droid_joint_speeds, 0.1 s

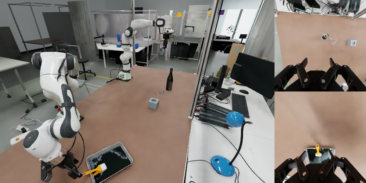R joints -23 22 -22 -119 37 129 52, 449 -865 104, 17 29 -94, -86 52 0, 87. L joints 1 -1 -2 -85 -2 85 -5, 546 518 509, 1 -4 -100, 6 -100 4, 87. Camera 929 -1121 858, -36 79 -50, 91 42 0

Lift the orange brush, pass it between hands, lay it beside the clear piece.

[-0.02, 0.18, 0.11, 0.03, 0.13, 0.13, -0.07, 0.00, 0.00, 0.00, 0.00, 0.00, 0.00, 0.00, 0.00, 0.00]
